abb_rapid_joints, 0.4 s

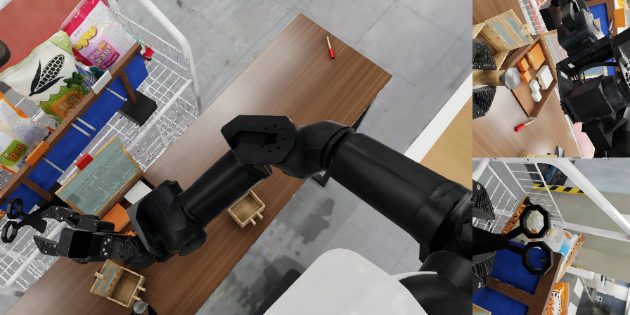R joints 107 -174 -67 -71 -81 -6 -45, 614 147 152, 86 39 -33, 47 -85 24, 40. L joints -7 79 -65 -130 48 -10 22, 336 129 134, 70 -57 -44, -63 -78 0, 18. Camera 169 43 1054, 24 -29 -93, -76 -65 0
T_ROB_R: MoveAbsJ [106.7,-173.6,-67.2,-71.5,-80.9,-6.2,-45.3], vmax, fine, tool0;
T_ROB_R: g_MoveTo 39.6;
T_ROB_L: MoveAbsJ [-7.3,79.1,-64.9,-130.4,47.6,-10.4,21.6], vmax, fine, tool0;
T_ROB_L: g_MoveTo 17.6;

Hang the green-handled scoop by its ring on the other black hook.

T_ROB_R: MoveAbsJ [103.7,-156.6,-70.2,-100.9,-79.4,-2.9,-52.1], vmax, fine, tool0;
T_ROB_R: g_MoveTo 45.7;
T_ROB_L: g_MoveTo 0.0;
